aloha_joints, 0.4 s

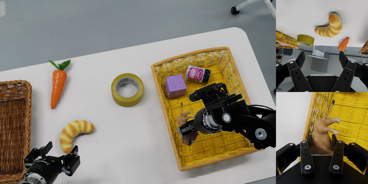R joints 59 -44 11 86 -61 40 -24, 395 -222 93, 25 28 -93, 27 -94 -21, 46. L joints -4 25 -63 -111 -56 37 -17, 396 157 125, 71 -40 -58, 39 91 -15, 80. Camera 66 -1 1107, 42 -8 -90, -19 -98 0
[-0.078, 0.444, -1.092, -1.939, -0.975, 0.641, -0.295, 0.92, 1.031, -0.776, 0.200, 1.507, -1.070, 0.694, -0.415, 0.53]

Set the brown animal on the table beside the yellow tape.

[-0.407, 0.648, -0.996, -1.650, -1.191, 0.657, 0.299, 0.92, 1.210, -0.530, 0.225, 1.415, -1.005, 0.768, -0.545, 0.02]
